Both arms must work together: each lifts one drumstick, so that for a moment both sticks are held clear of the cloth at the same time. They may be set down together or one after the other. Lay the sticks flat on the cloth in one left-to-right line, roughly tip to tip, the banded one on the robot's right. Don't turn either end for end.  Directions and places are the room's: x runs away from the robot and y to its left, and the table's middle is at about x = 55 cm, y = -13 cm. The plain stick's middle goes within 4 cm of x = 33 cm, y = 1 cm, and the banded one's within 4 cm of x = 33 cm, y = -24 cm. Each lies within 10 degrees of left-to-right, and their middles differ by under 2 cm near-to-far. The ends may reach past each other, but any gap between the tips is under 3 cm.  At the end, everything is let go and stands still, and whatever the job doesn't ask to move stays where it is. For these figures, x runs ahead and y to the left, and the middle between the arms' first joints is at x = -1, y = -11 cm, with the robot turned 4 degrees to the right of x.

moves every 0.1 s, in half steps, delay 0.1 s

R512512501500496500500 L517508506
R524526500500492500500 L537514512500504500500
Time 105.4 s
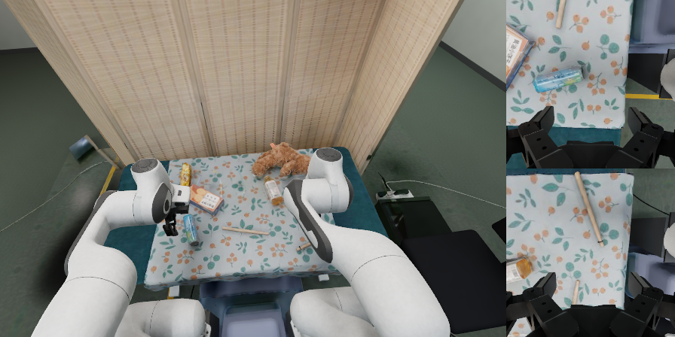C551 R550699356499600497505497400085e559611240 L424699345500600495510495401085e435611231

R542544502502488500495 L562526521502506500500
R556564502500484498495 L584538527
R562572500500484498495 L592548528500504498500
R562580500498482498491 L594554528498504498492
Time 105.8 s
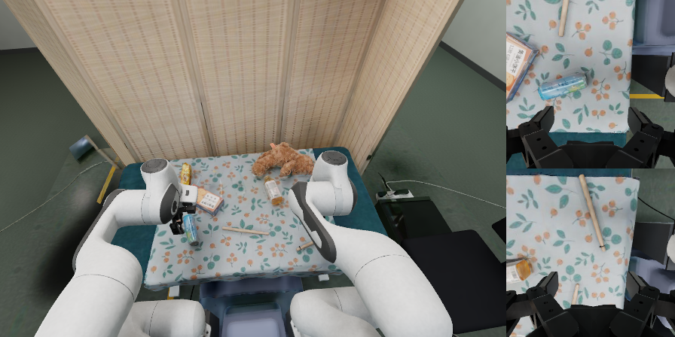C551 R556704356498600499511499401080e560611241 L433701348498600497506497400085e434610233

R560584502498480498491 L593556530498504498492
R560586502498478496491 L593556530498504496493
R558590502498478496491 L593558530498504496493
R554592502498478496491 L594558528498506496493
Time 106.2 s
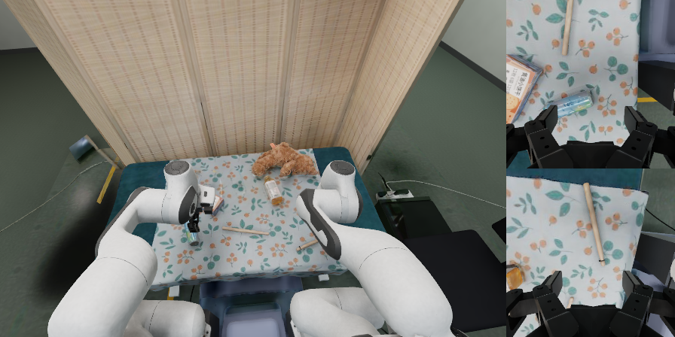C551 R564714356498600500521500402071e561609245 L445708352498600498501498400076e434608240

R552594501498476496491 L592558528498506498494
R548596501498478496491 L591558530498506498493
R546598501498480498491 L593560532498506496493
R544598501496482498492 L593560532496506496494
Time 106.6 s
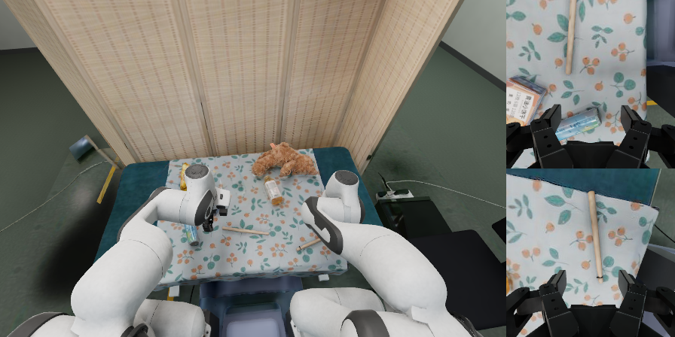C551 R569725357499600501529502404058e561607251 L456714355498600500496500400066e434606247

R540598500496484498494 L591564532496506496493
R536598500496486496495 L591568532496504496493
R532598497496488496494 L589570531496504496494
R526586497496490496500 L587574529496504496493
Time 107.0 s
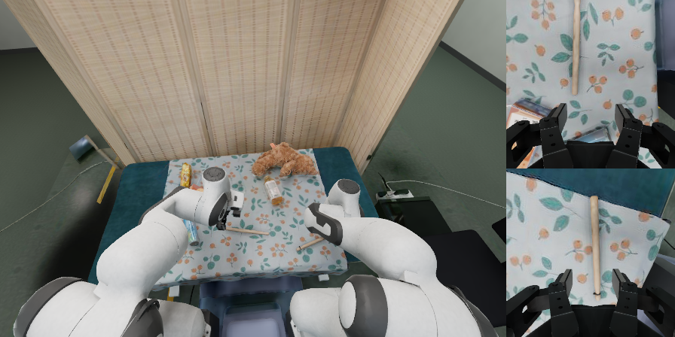C551 R574737357498600502535502407048e562605262 L468722359498600501491500400056e436604259

R523574494494492495500 L583576529496504498493
R519562496496494498500 L579578528498502498494
R512544497496496498500 L570580527
R508528499 L558578524498502502500
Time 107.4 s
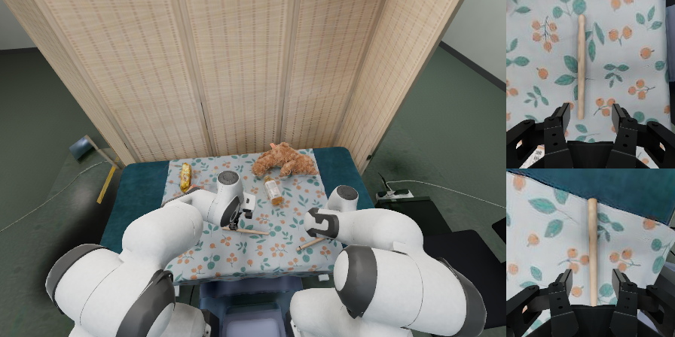C551 R576746357499600501538501407048e562604273 L479732362501600500488501401049e439604272

R504518498 L546570521
R504512500 L538560518
R504510500 L532550517500500502500
R504510500 L527540515
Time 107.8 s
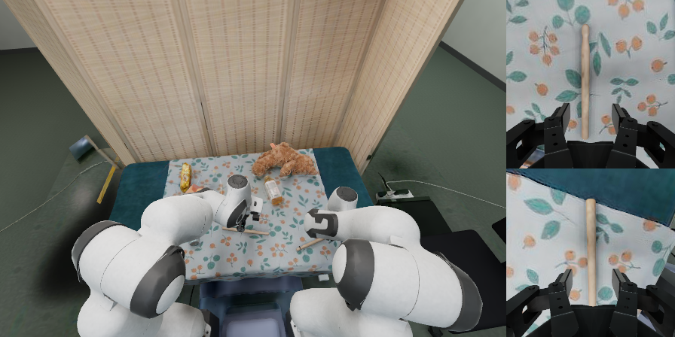C551 R577747357500600501538501407048e563604275 L485741365500600500487500401049e441606283

R504510500 L523534510
R502510500 L519530508
R502508500 L517528508
R500504502 L515528508
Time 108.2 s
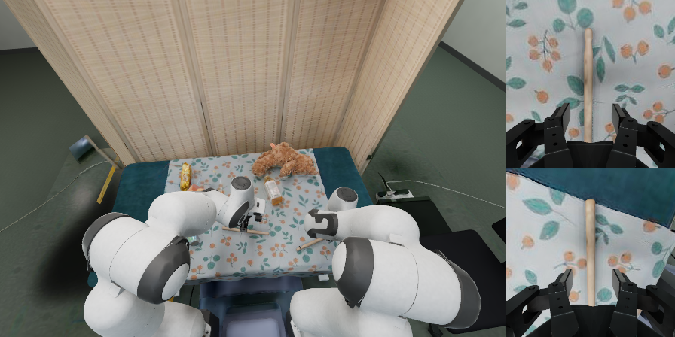C551 R577748357500600500539500408048e563604276 L487745366500600500487500401049e442607288

L515530508
R500498504 L513528507
L512522505
L510518505
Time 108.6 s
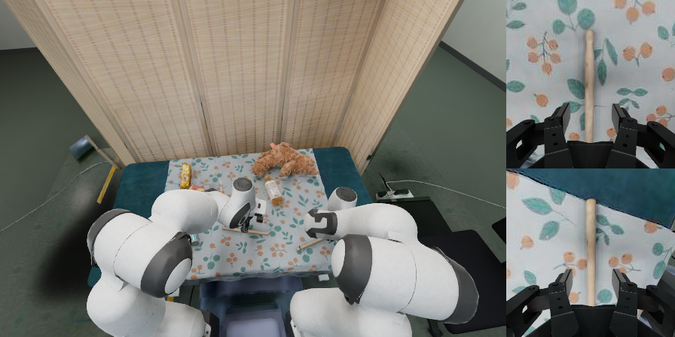C551 R577749357500600500539500408048e563604278 L489747366500600500487500401049e443608290

L508514505
L508510505
L508510505
L508510505
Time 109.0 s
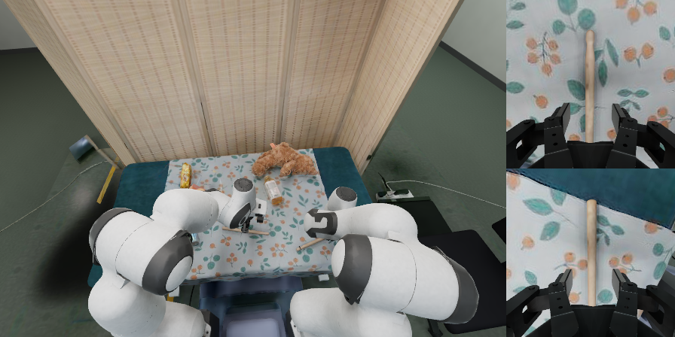C551 R577749357500600500539500408048e563604278 L489748366500600500487500401049e443609291

L506508503
L502506502
hold
hold
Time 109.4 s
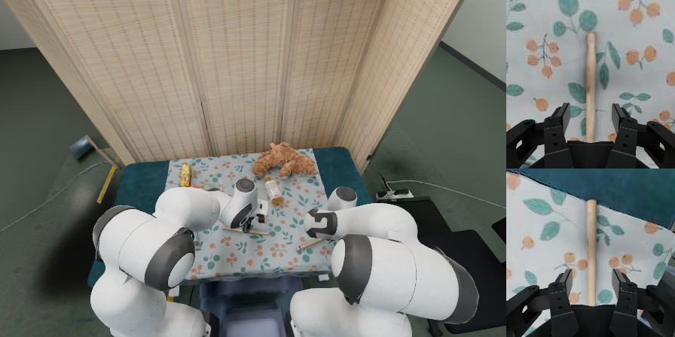C551 R577749357500600500539500408048e563604278 L490749367500600500487500401049e443609293

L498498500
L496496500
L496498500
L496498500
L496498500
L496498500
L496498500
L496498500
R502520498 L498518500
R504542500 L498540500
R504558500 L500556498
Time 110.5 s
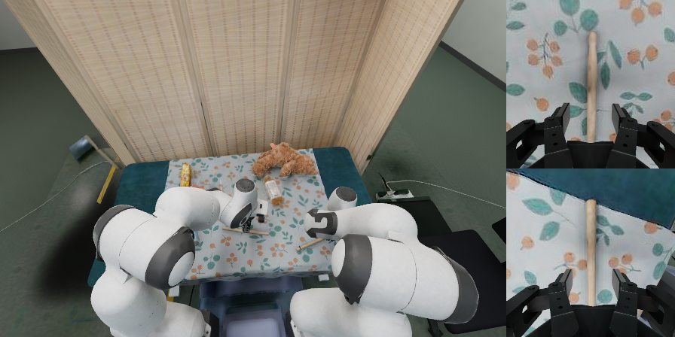C551 R577749357500600500539500408048e563604279 L490750367499600500487500401049e443610294

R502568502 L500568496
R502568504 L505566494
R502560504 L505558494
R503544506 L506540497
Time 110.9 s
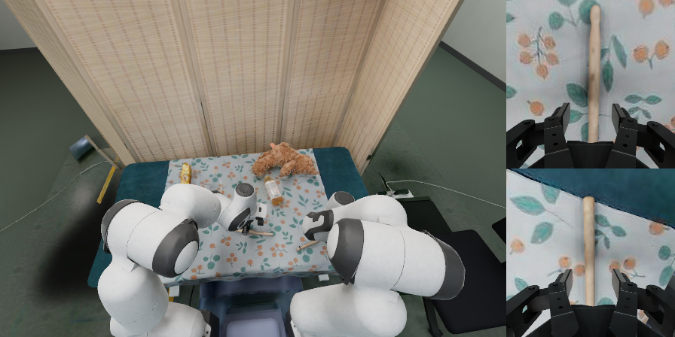C551 R578757356500600499538499408048e562605287 L489757367499600501487501401049e444612299

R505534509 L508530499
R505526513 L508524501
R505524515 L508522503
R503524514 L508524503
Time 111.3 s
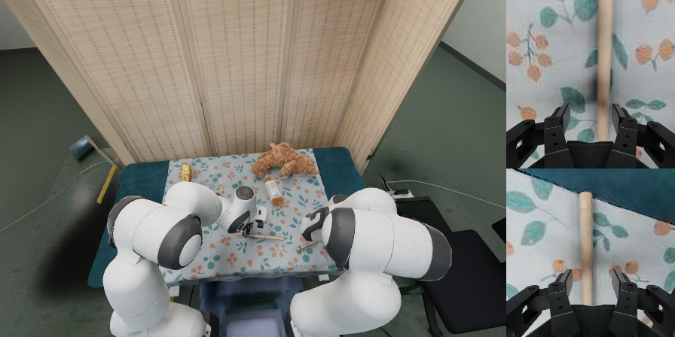C551 R578761356500600499538499408048e562606294 L489761366499600500487500401049e445614303

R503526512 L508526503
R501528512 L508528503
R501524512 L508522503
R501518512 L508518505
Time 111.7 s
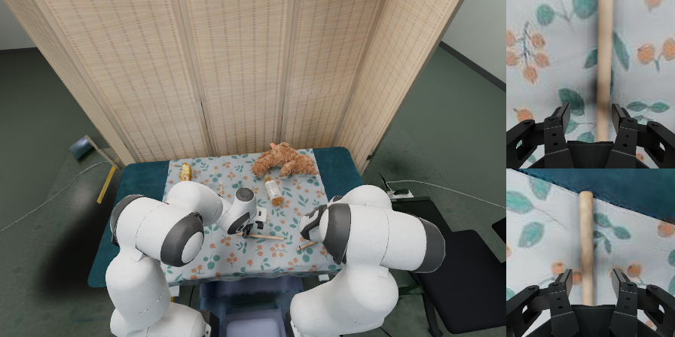C551 R578763356500600499538499408048e561607297 L489764366499600500487500401049e445615304

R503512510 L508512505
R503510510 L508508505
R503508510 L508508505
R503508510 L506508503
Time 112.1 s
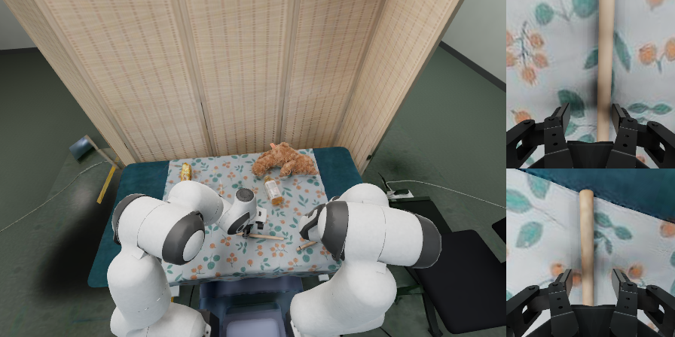C551 R578764356500600499539499408048e561607299 L489764366500600500487500401049e445615305

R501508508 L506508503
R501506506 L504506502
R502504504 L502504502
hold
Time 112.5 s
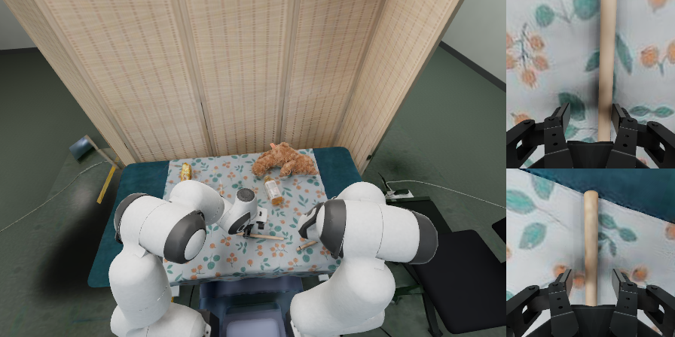C551 R578765357500600500539500408048e560608300 L490765367500600500487500401049e446616306

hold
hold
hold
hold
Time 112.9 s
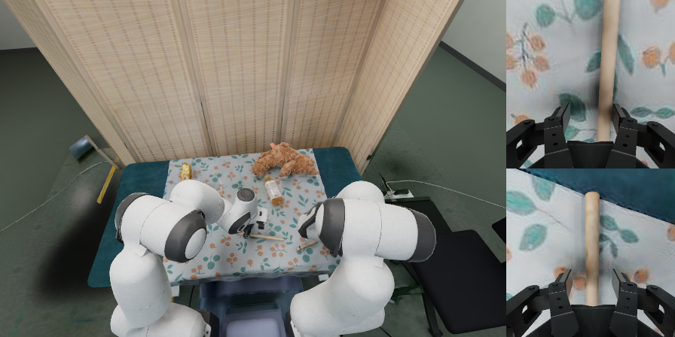C551 R578766358500600500539500408048e560608301 L490766367500600500487500401049e446616307

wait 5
L509488489
L520478478500502500500
L545474471
L560472464500504500500
L564470464
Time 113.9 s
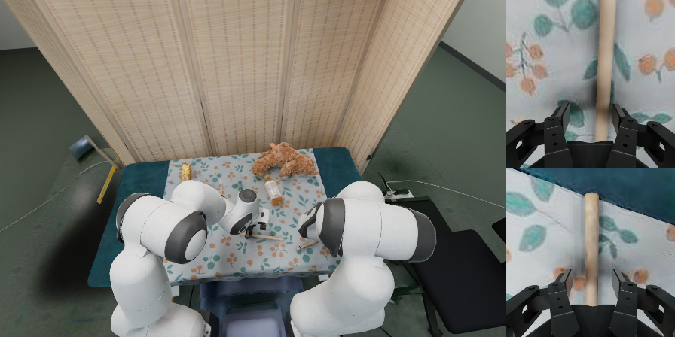C551 R578766357500600500539500408048e560608301 L493765365500600500486500401049e447616306

L545474473
L534482479
L526488485
L524492486
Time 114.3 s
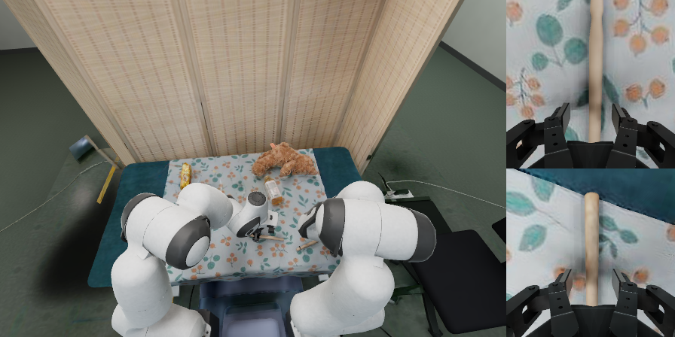C551 R578766357500600500539500408048e560608301 L502763362501600501484501401049e449616305

L524496486
L517496490
L513502491
L511508493
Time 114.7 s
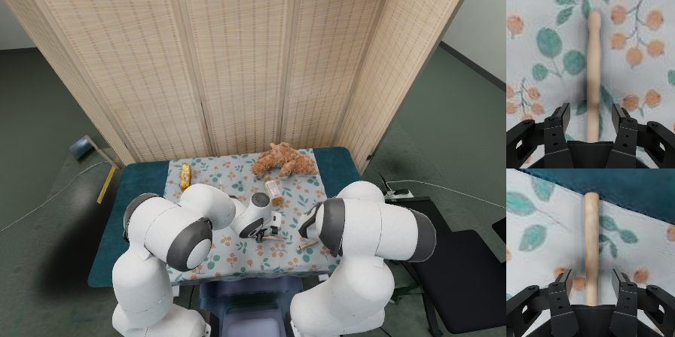C551 R578766358500600500539500408048e560608301 L505763361501600501485501401049e451616304

L513512493
L511512493
L511516495
R498500496 L506518497
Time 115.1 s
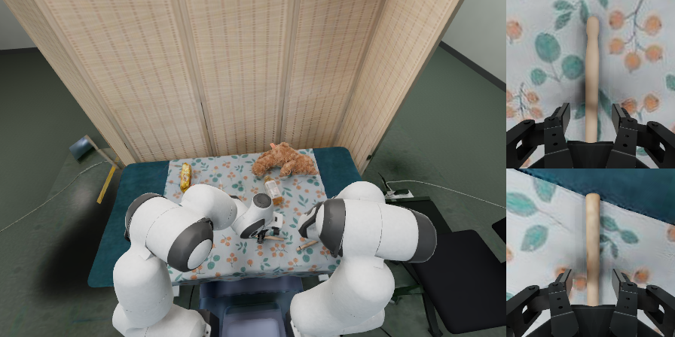C551 R578765358500600500539500408048e560608301 L506763360501600501485501401049e451616304

R498500496 L504516498
R498500496 L502514500
L502510500
L504508502
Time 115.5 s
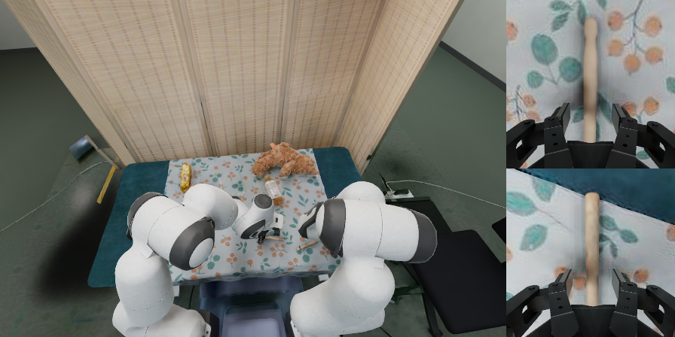C551 R578765357500600500539500408048e560608301 L506765360500600500485500401049e452617305

L504506500
L502504500
hold
hold
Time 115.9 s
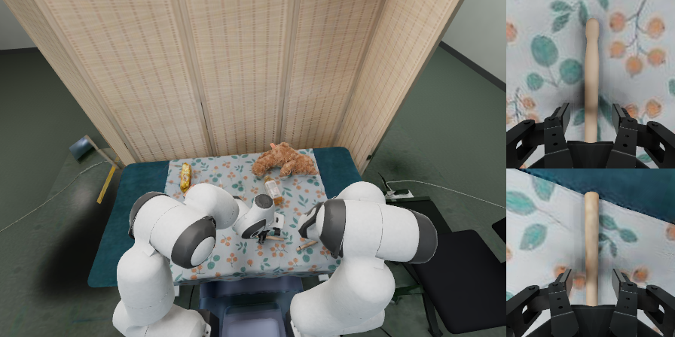C551 R578765357500600500539500408048e560608301 L507766360500600500485500401049e452617306

hold
hold
hold
R500500500500500500460 L498498500500502500460
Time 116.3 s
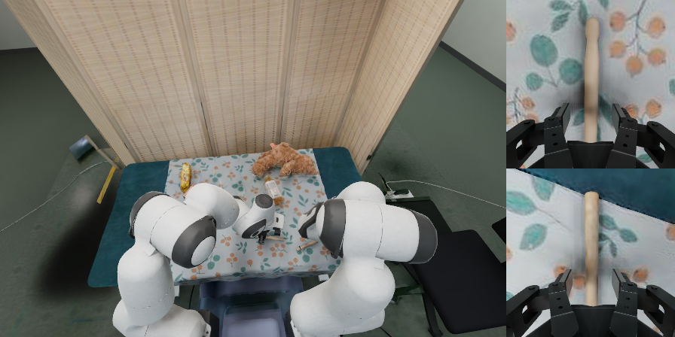C551 R578765357500600500539500408048e560608301 L507766360500600500485500401049e452618306

R502500500500500500460 L500498500500502500460
R502500500500500500460 L500498500500502500460
R502500500500500500469 L500498500500502500468
R502500500500500500484 L500498500500502500483
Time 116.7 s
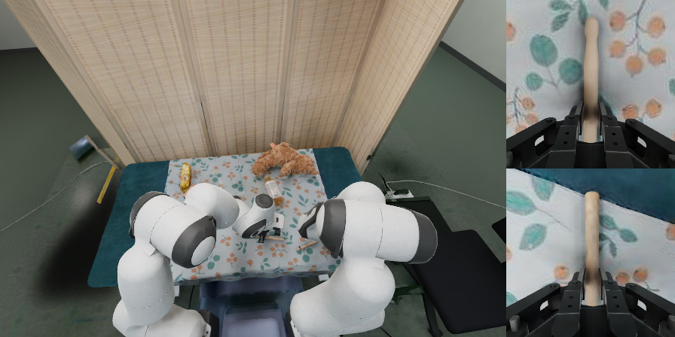C551 R578765357500600500539500408015e560608300 L507766360500600500485500401016e452618306

R500502500500500500485 L500498500500502500485
R500502500500500500485 L500498500500502500485
L500498500500500500485
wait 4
R500482500 L500480498
R500464500 L500460498
R500424500 L500422498
R500390502 L498388496
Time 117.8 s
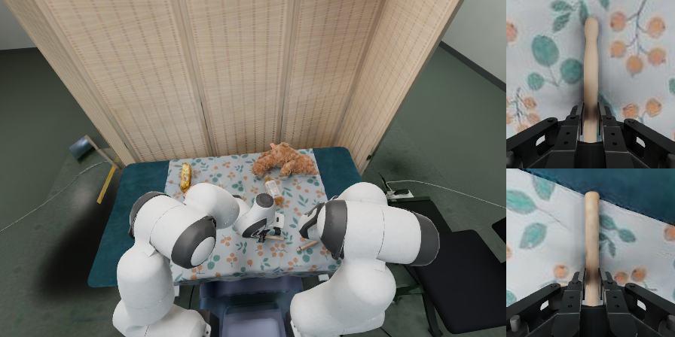C551 R578763357500600498540498409015e561607295 L507763360499600500485499401015e451616304

R500376504 L496374496
R500374504506504501490 L491372493
R502410500506504499490 L489410491
R502450498 L489450487
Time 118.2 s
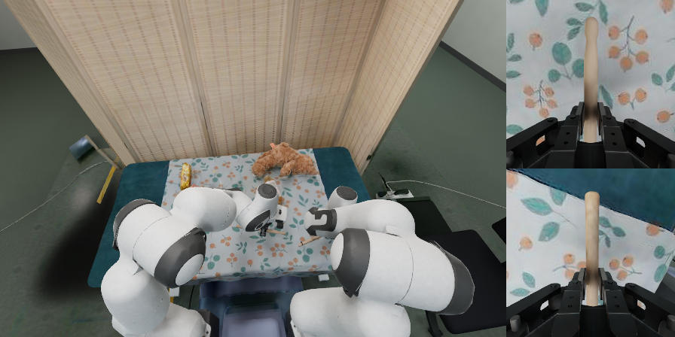C551 R578748358499600499540499409015e563604279 L508748362498600500484500401015e449611296

R501482494 L492482483
R499502494 L492502481496500496490
R501508494 L494506481494500495490
R502506498 L495502485497500494490
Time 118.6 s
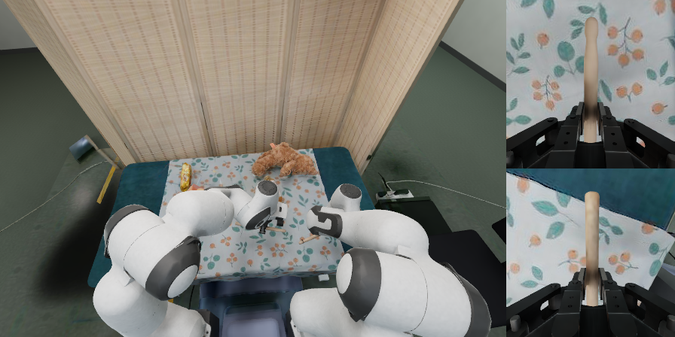C551 R578743357499600501540501408015e563604271 L507744361497600501484501401015e447609291

R502504500 L497500490
R502502502 L498496496
R502502504 L498494498
R500502504 L500492498
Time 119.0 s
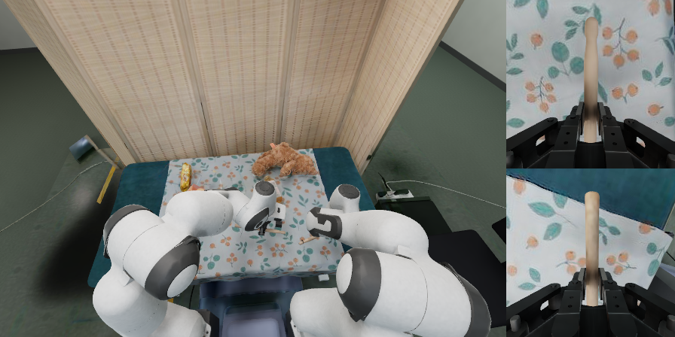C551 R578744357500600500539500408015e563604271 L507745360500600499484499401015e447609291

R500502504 L500494500
R500502504 L500496500
R500502504
R500502504
